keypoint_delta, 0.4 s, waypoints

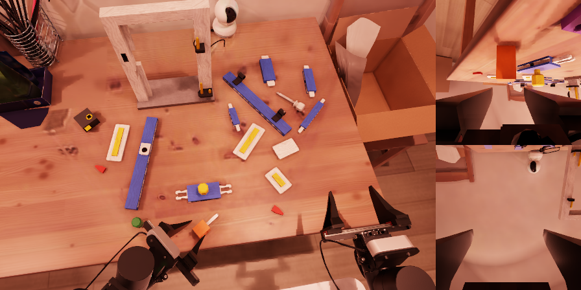R 285 580 141, -14 4 99, -99 -2 -14, 88. L -53 682 78, 62 49 61, -70 0 72, 45. Camera 752, 0 91 40, 100 0 0

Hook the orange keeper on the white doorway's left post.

L511535511508502492499502496
